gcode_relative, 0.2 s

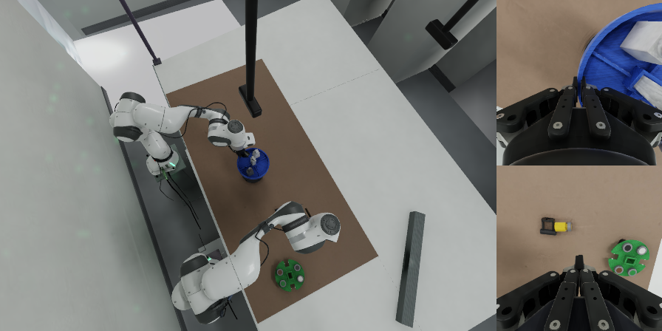R 539 -402 338, 1 1 -100, 0 -100 -1, 0. L 430 117 183, 1 -5 -100, 54 -84 4, 7. Camera 273 -331 1453, 13 28 -95, 91 -42 0

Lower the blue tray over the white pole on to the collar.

T1 G91 G1 X0.0 Y0.0 Z0.0 A0.0 B0.0 C0.0 S0.4
T2 G91 G1 X0.0 Y-0.1 Z-5.9 A0.0 B0.0 C0.0 S0.0
